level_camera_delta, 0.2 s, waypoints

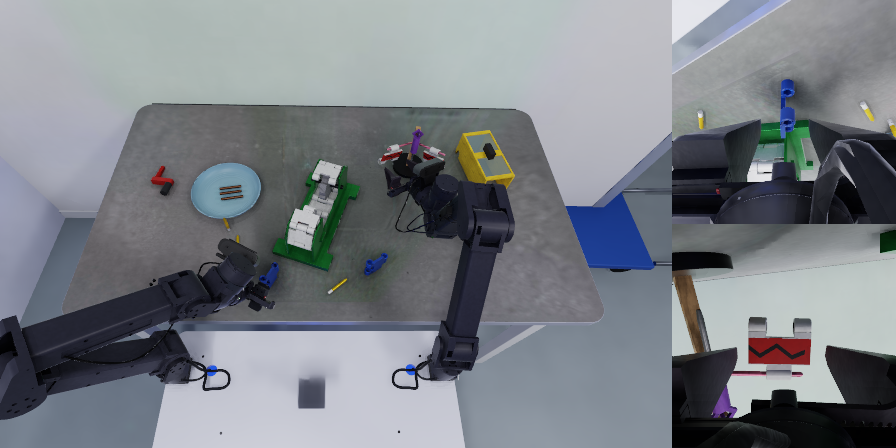R 196 839 705, -51 9 85, -85 -14 -50, 76. L -172 841 341, 28 84 47, -87 1 49, 43. Camera 928, 2 85 52, 100 -2 0

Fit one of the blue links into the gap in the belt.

R500500500500500500501 L499495506504498499501
